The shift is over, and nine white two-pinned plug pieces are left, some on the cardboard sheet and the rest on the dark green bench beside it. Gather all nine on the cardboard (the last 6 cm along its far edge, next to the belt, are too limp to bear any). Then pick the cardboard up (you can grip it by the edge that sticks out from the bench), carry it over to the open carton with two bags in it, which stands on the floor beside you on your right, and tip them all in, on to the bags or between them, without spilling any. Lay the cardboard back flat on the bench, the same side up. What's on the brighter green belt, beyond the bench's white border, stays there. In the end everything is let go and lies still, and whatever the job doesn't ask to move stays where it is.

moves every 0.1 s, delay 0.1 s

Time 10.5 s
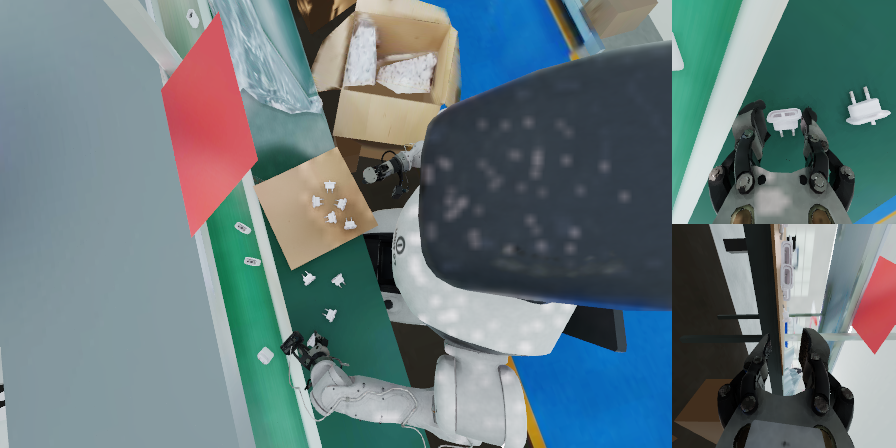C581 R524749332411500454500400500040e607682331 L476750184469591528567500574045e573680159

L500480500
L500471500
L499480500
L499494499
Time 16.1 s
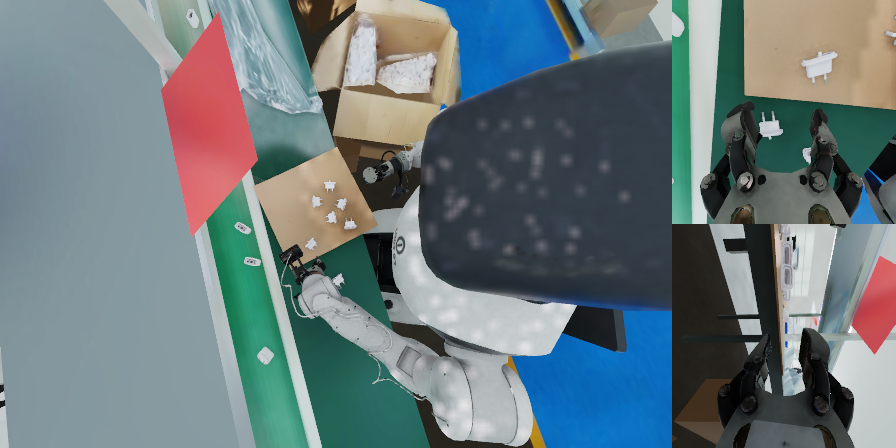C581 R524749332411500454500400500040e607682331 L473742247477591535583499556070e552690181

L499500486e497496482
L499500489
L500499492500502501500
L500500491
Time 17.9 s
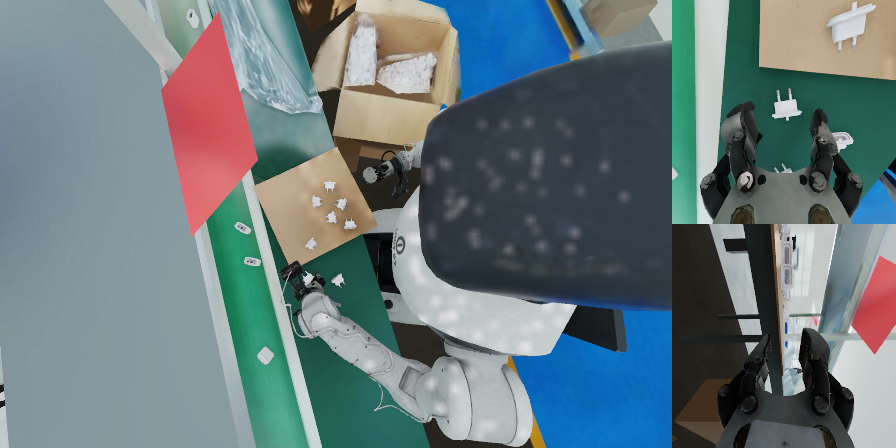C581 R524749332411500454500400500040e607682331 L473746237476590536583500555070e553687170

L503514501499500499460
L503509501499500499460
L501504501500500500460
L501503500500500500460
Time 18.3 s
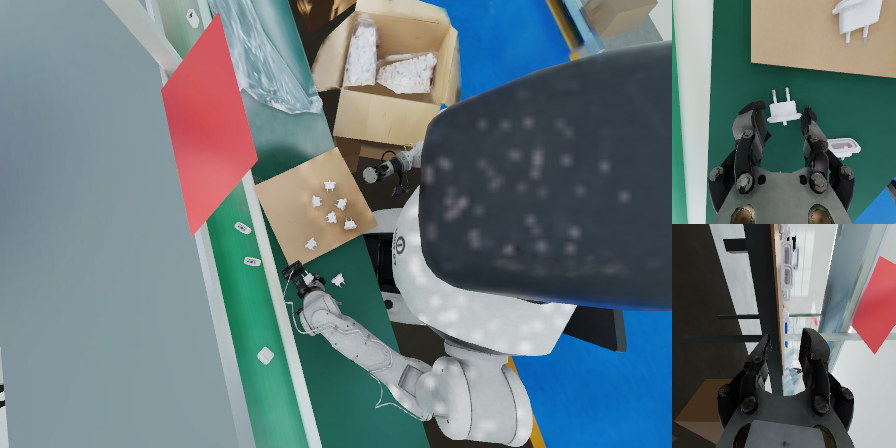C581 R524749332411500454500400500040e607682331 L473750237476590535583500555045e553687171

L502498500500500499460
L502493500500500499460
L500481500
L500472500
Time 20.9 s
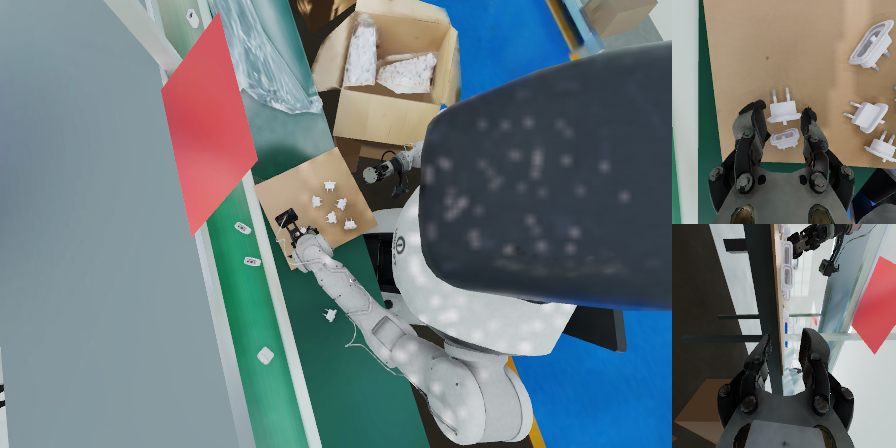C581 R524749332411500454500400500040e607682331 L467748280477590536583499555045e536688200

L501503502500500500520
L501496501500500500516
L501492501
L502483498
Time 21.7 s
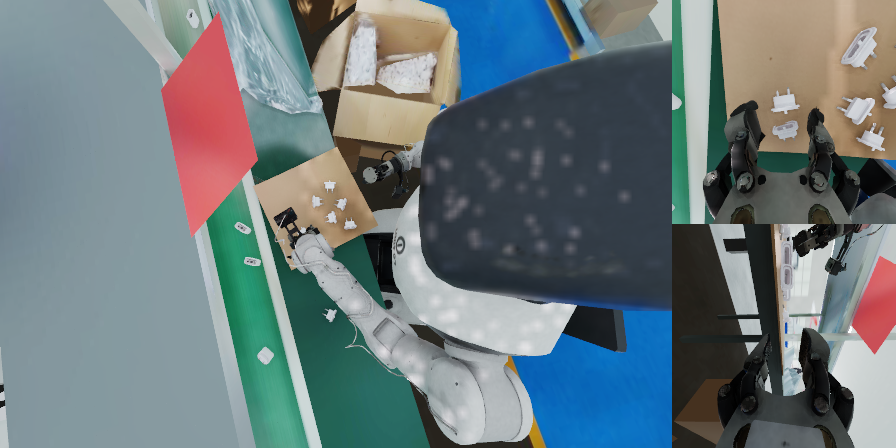C581 R524749332411500454500400500040e607682331 L468741279476591535583500556063e537688199

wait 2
L504500491500499500509
L508500481500497500509
L511502472500495500505
L512501468500495500500
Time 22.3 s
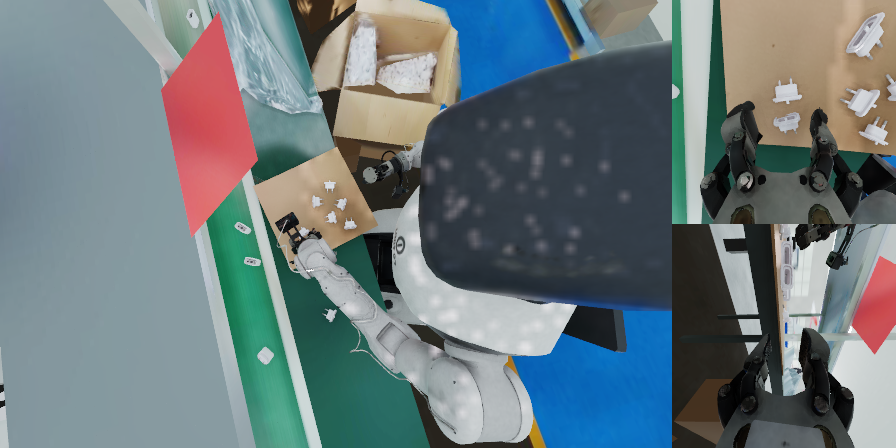C581 R524749332411500454500400500040e607682331 L470741274475591535582500558071e540689195

L512501466500495500500
L512501467500494500500
L513501467500494500500
L513501467500495500500
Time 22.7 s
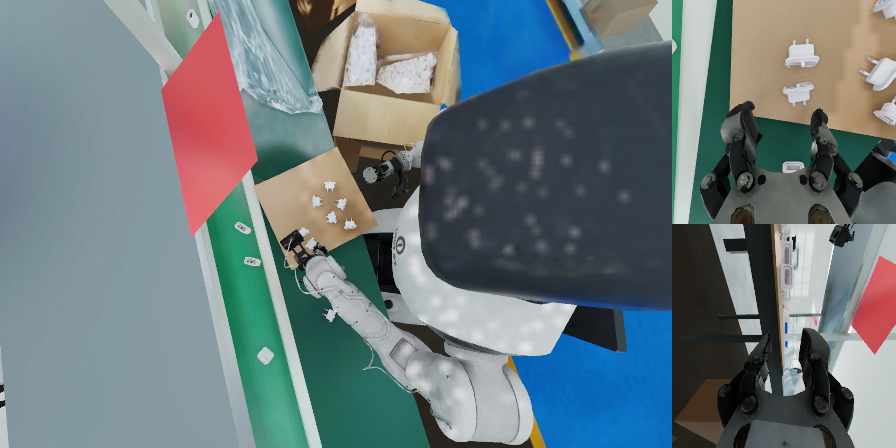C581 R524749332411500454500400500040e607682331 L475742260473591532577500564071e549690185

L512501466500495500500
L512501466500494500500
L513500467500494500500
L513500467500495500500e519491472
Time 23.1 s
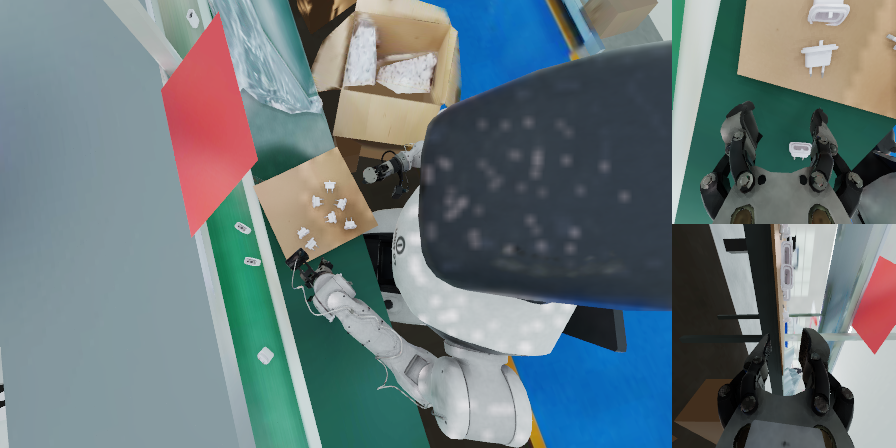C581 R524749332411500454500400500040e607682331 L480742244470591530571500571071e559688174

L513501466500495500500e518489472
L512501465500494500500
L513501467500494499500
L512501466500495500500
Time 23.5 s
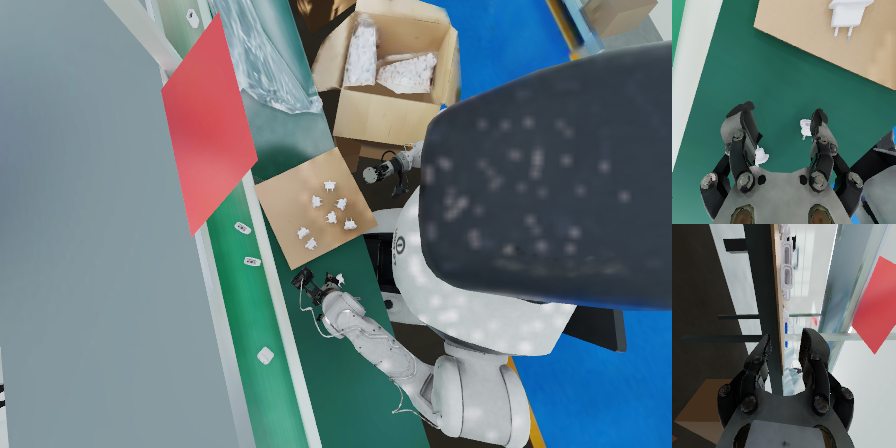C581 R524749332411500454500400500040e607682331 L485742232468591528566500575071e566684165

L512501466500495500500
L513501466499494500500
L508501480500496500500
L507501483500497499500
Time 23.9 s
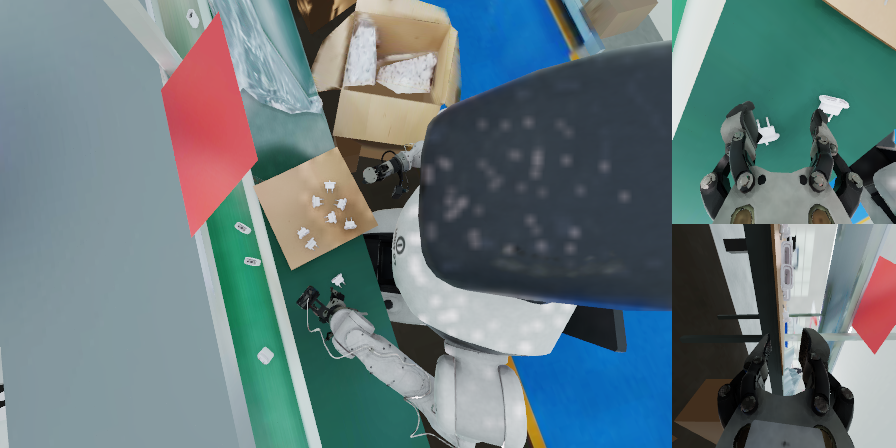C581 R524749332411500454500400500040e607682331 L489742219466591526560500580071e574678158

L507500480500497500500
L507501479500497500500
L505501487
L504500490499498500500
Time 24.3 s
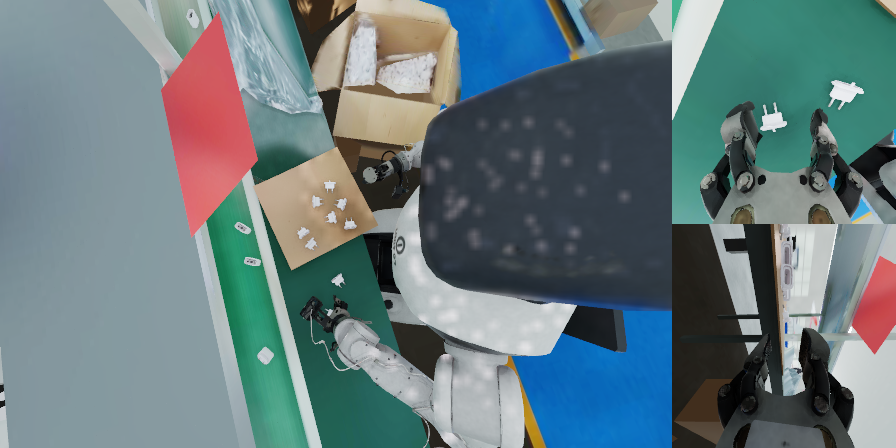C581 R524749332411500454500400500040e607682331 L492743212466591525557499582071e579674154

L504500490
L503500490500498500500
L503500492
L502500494
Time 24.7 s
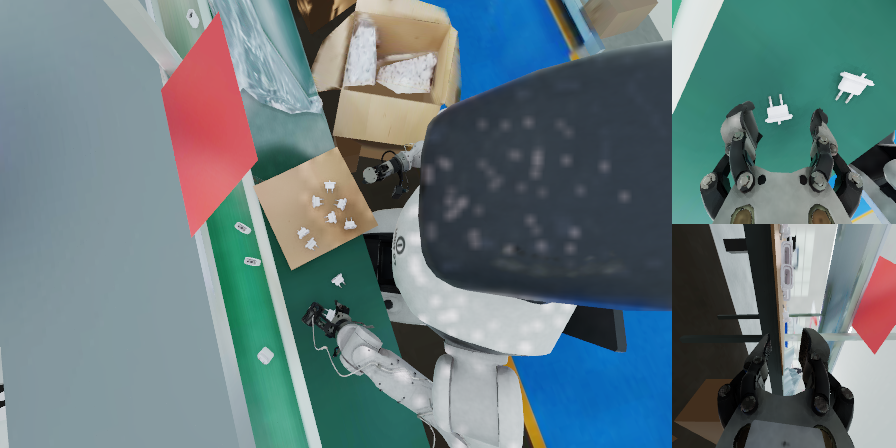C581 R524749332411500454500400500040e607682331 L493743208465591523555500584071e581672152

L502500494
L502500494500499501500
L502500495
L502500495
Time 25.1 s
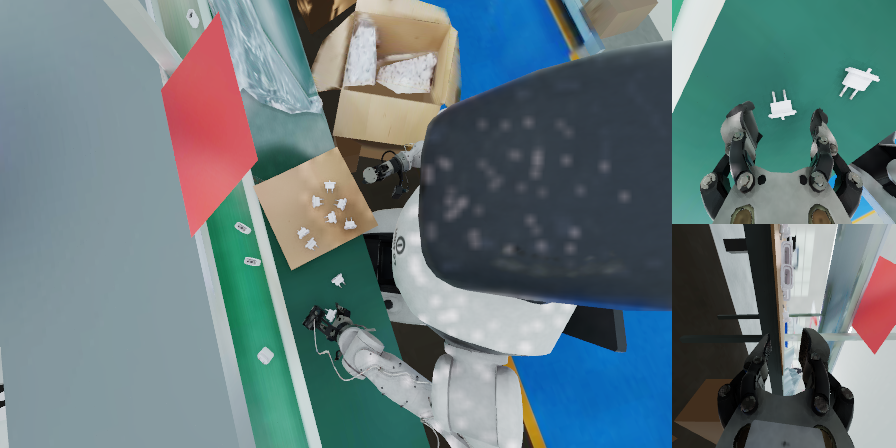C581 R524749332411500454500400500040e607682331 L494743206464591523554500584071e582671151

L500500497
hold
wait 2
L500508500
L501516500
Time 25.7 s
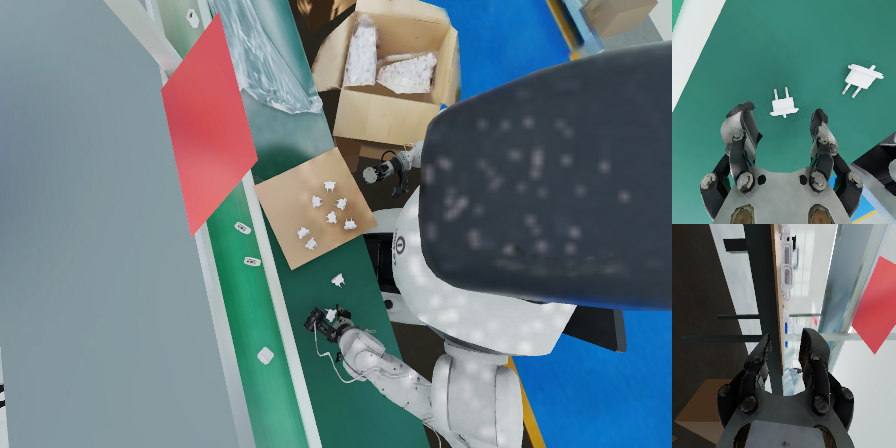C581 R524749332411500454500400500040e607682331 L494743205464590523554500584071e583670151

L502519501
L501517501
L500512501500499499460
L500508501500499499460
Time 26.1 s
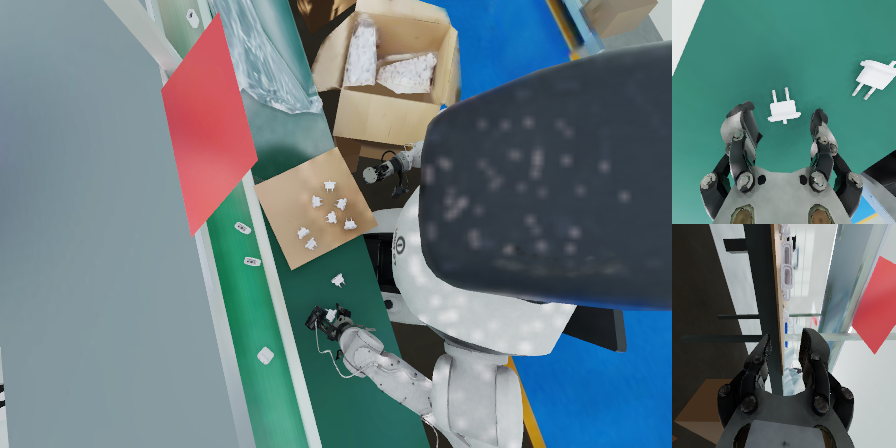C581 R524749332411500454500400500040e607682331 L495749205464591523554500584064e583671152

L500504501500500500460
L501502501500500500460
L501497501500500500460
L501493501500500500460
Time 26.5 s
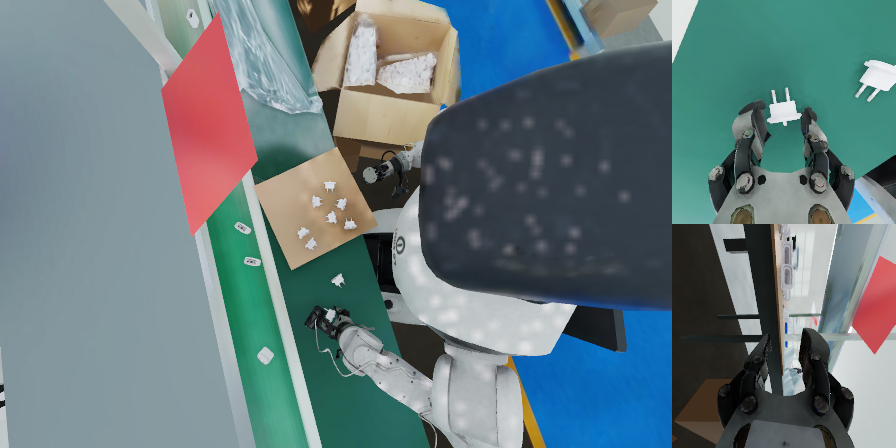C581 R524749332411500454500400500040e607682331 L494750205464591523553500584045e583671152

L500481500
L499472499
L498480500
L499493501
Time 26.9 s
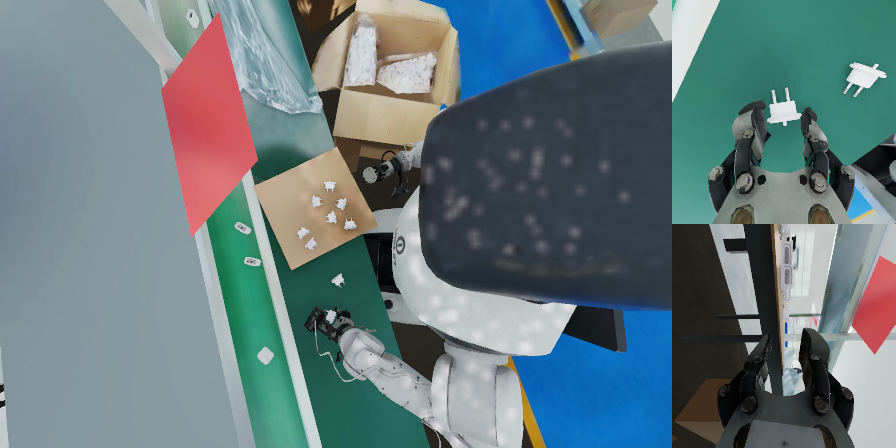C581 R524749332411500454500400500040e607682331 L495743205464591523554500584045e583670151

hold
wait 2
L500500510500501500490
L500500519500502500490
L499500530501504500490
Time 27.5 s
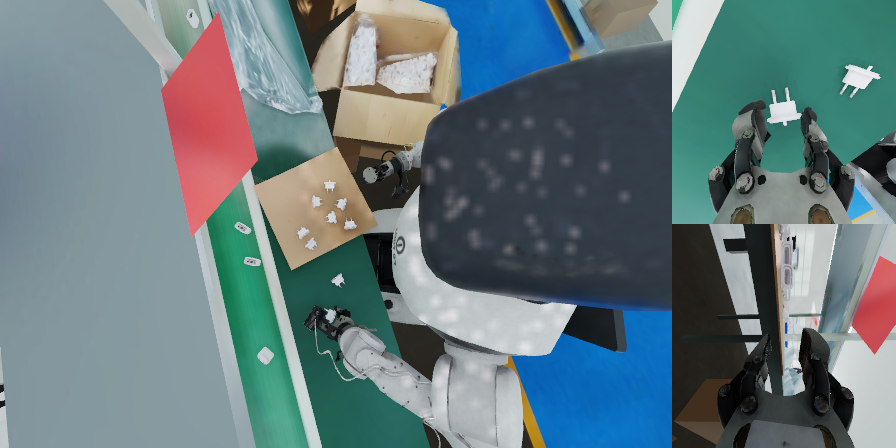C581 R524749332411500454500400500040e607682331 L495742207465591522554500584045e582671152

L499500535501505500490
L498500536501505500490
L498500536501504500490
L498500536500504500490
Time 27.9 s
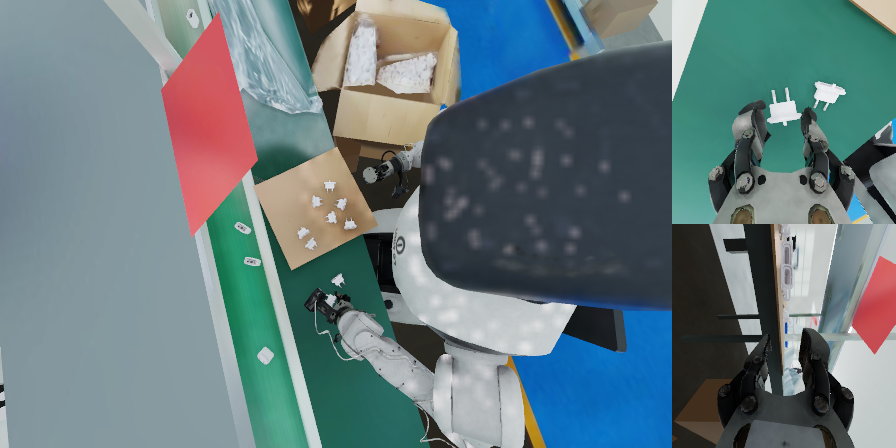C581 R524749332411500454500400500040e607682331 L494742220466591525560500580045e578677157

L499500537500505500490
L499500537501505500490
L499500536501504500490
L499500536500504500490
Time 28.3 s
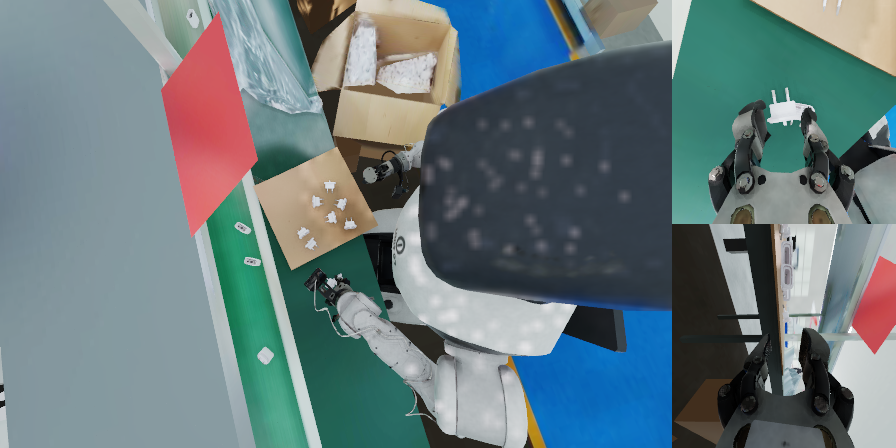C581 R524749332411500454500400500040e607682331 L494742235468591527564500576045e573683165

L499500536500505500490
L499500536501505500490
L499500536501505500490
L499500536500505500490
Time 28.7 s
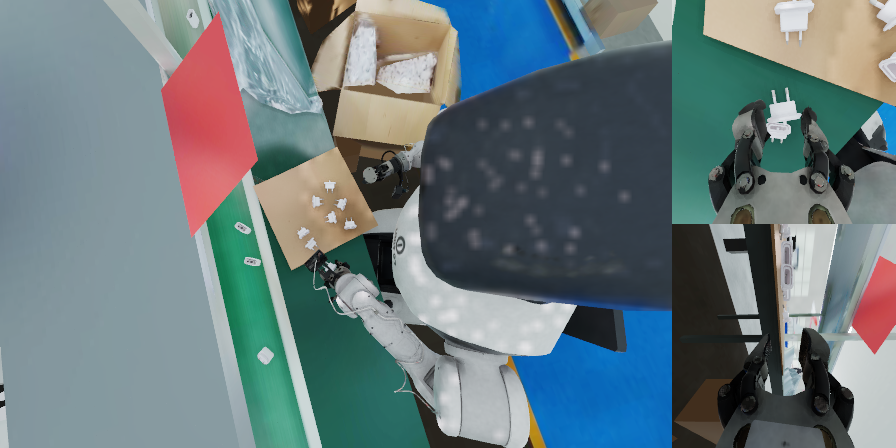C581 R524749332411500454500400500040e607682331 L494742249470591529569500572045e568687174

L499500536500505500490
L499500536500505500490
L499500536500505500490
L499500536500505500490
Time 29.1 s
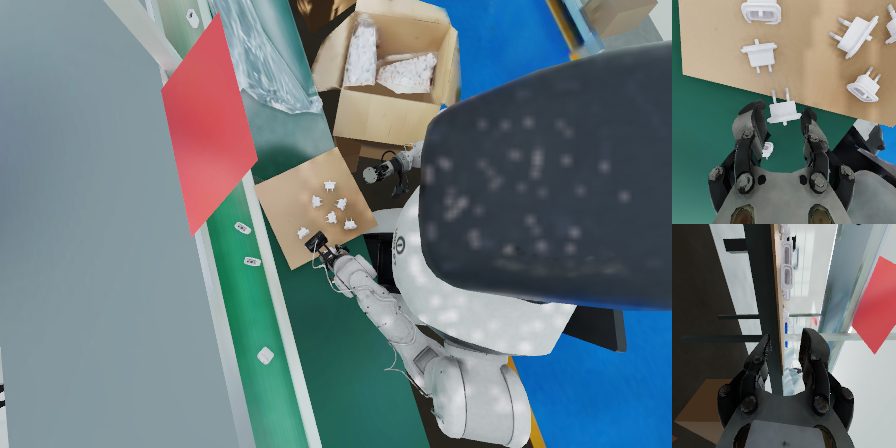C581 R524749332411500454500400500040e607682331 L494742263472591531574500568045e562690183

L499500535500505500490
L499509526500503500490
L499517518
L500519509
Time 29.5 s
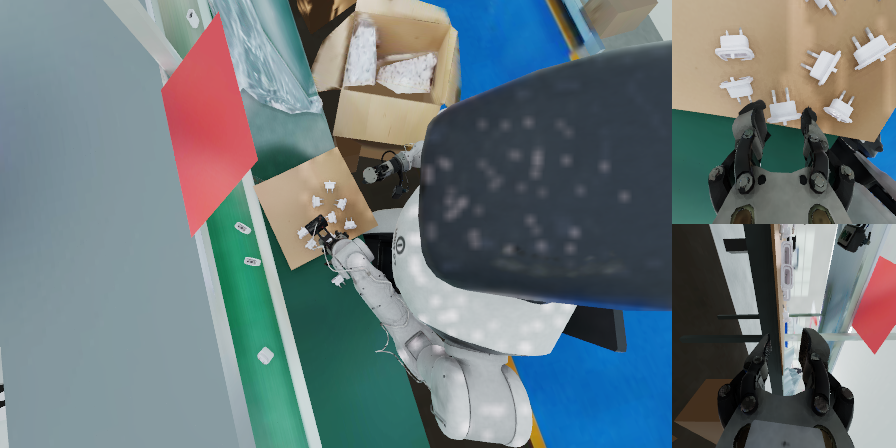C581 R524749332411500454500400500040e607682331 L493744275473591533577499564045e558691192

L500514506e503500507
L500508503500500501519e504500505
L501504501500500500519
L501497500500500500516
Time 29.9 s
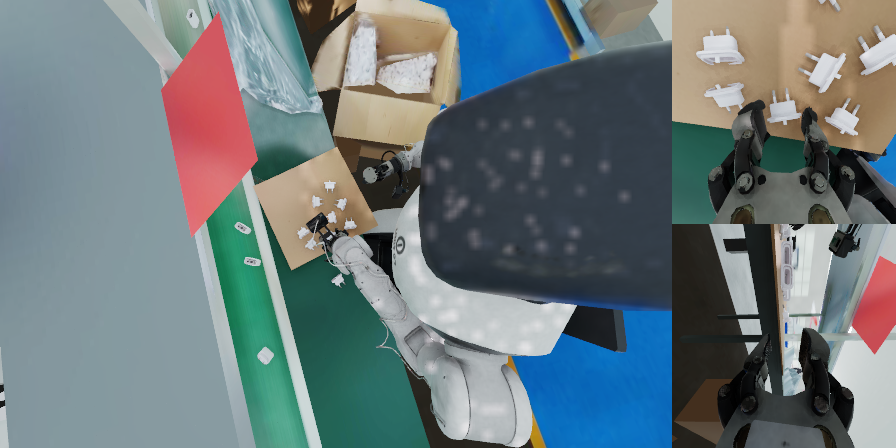C581 R524749332411500454500400500040e607682331 L493749277473590533577500564053e558691194

L500492500
L500482497
L501476494
L500484496
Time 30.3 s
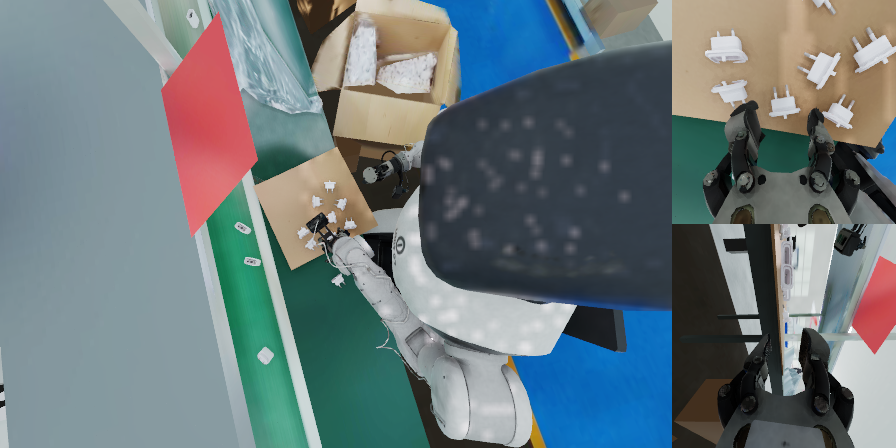C581 R524749332411500454500400500040e607682331 L494744276473591532577500564062e559691194

L499495499
hold
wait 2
L501500491500501500509
L502500483500502500509
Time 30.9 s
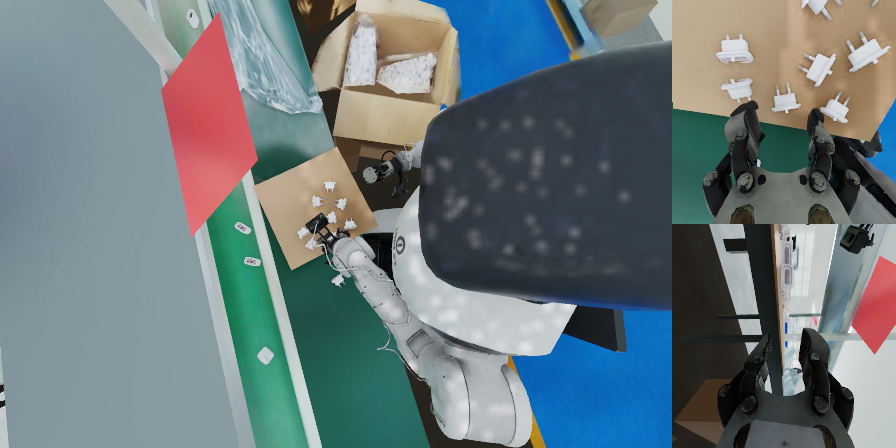C581 R524749332411500454500400500040e607682331 L494741275473590533577500564064e559691192

L503501474500502500505
L504501470500503500500
L504501467499503500500
L504500468500503500500
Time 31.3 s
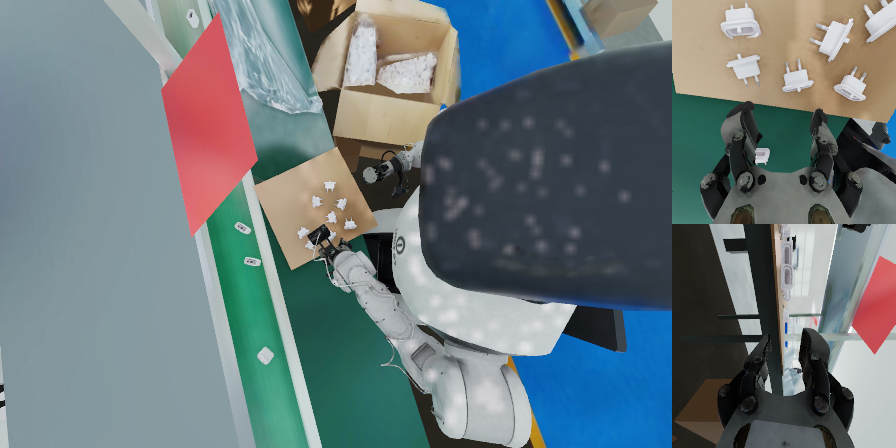C581 R524749332411500454500400500040e607682331 L495742264475591534580500560071e562690183

L504500468500503500500
L504501467500503500500
L502500481
L501500483499501501500
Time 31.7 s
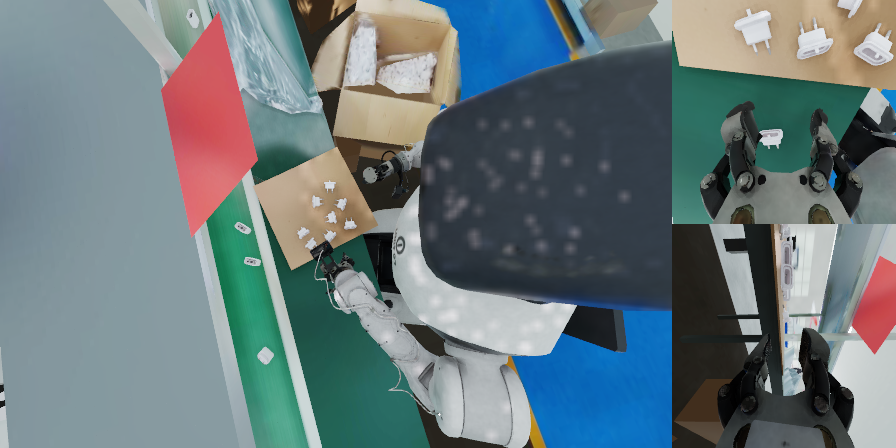C581 R524749332411500454500400500040e607682331 L497742252477591535582499557071e565687172

L503499483500502501500
L503501481
L501500488500501500500
L501500490
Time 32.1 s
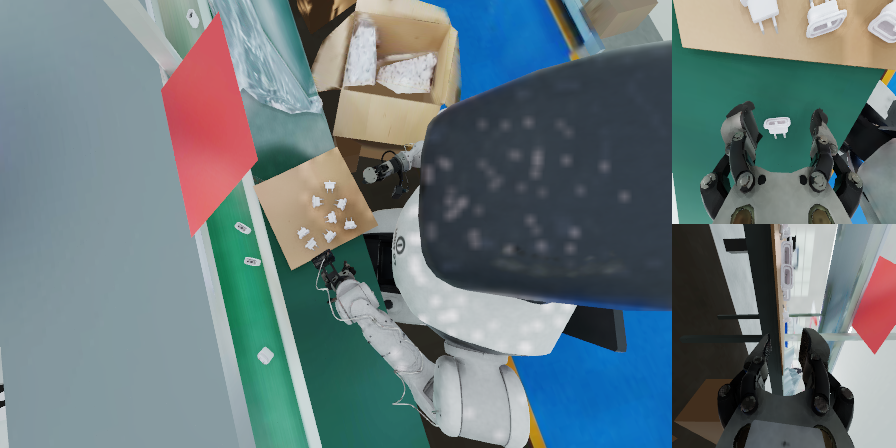C581 R524749332411500454500400500040e607682331 L498742245477591535584500555071e567685166

L501500491500501500500
L501500491
L500499493
L501500494501501500500
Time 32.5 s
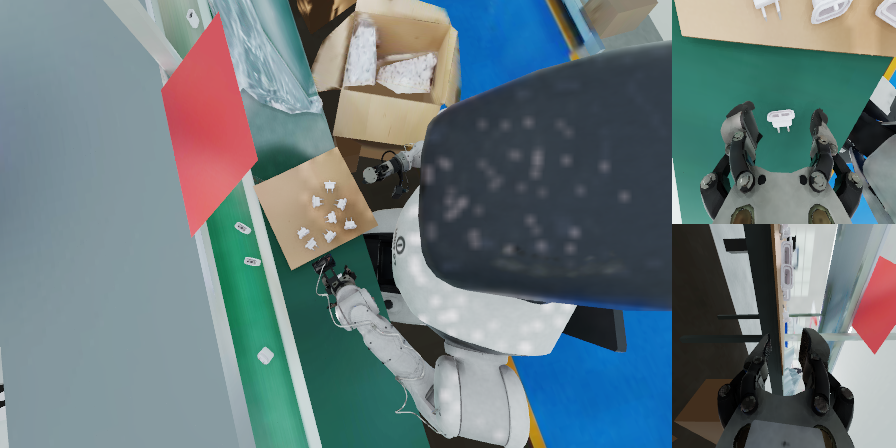C581 R524749332411500454500400500040e607682331 L499742241478591535584500554071e567683163

L501500495
L500500494
L500500495
L501500497
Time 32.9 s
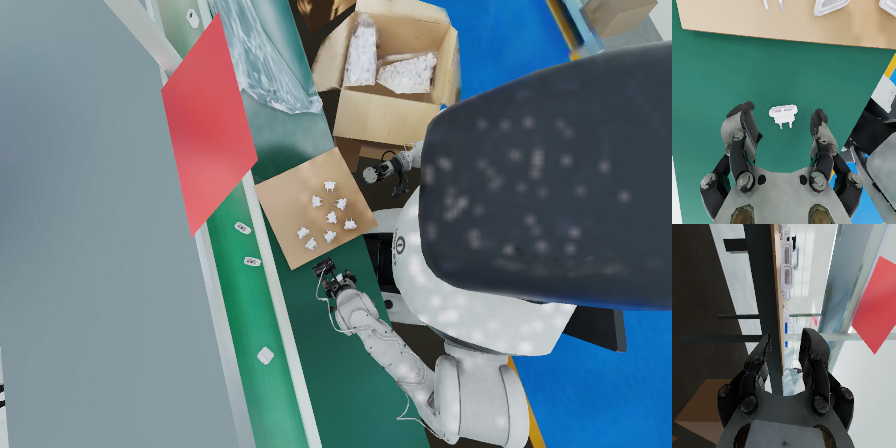C581 R524749332411500454500400500040e607682331 L499743239478591536585499553071e568682161

hold
Le497499496
Le496499497
hold
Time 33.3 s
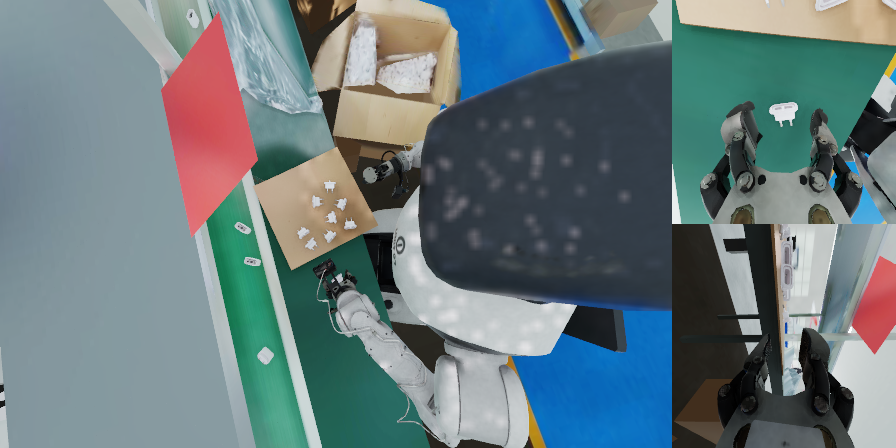C581 R524749332411500454500400500040e607682331 L499743238478591536585499553071e568681160

hold
hold
L499507501
L498515501
L500520500
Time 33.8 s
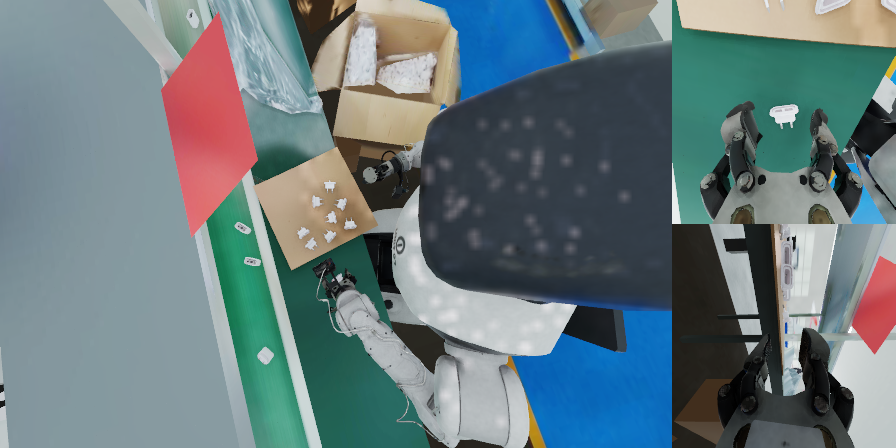C581 R524749332411500454500400500040e607682331 L499744239478590537585500553071e568681160

L501518500
L501513499499501500460
L501508499499501500460
L501504500500500500460
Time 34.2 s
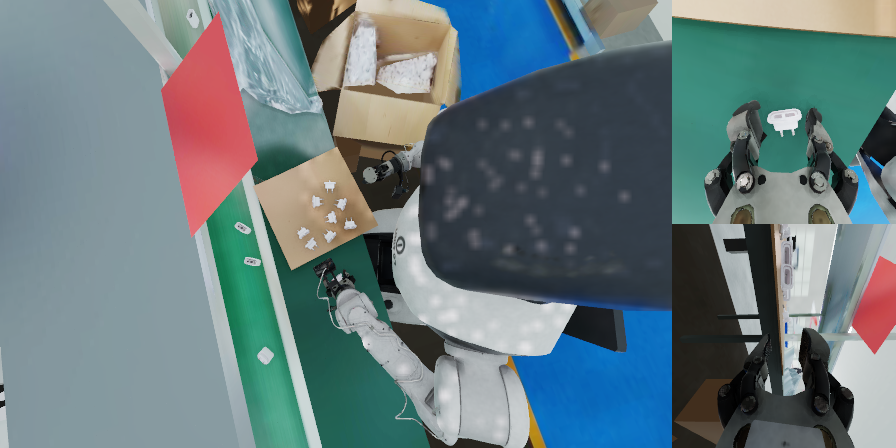C581 R524749332411500454500400500040e607682331 L499750239478591536585500553052e567682160

L501503500500500499460
L501498499500500499460
L502494499500500499460
L500481499
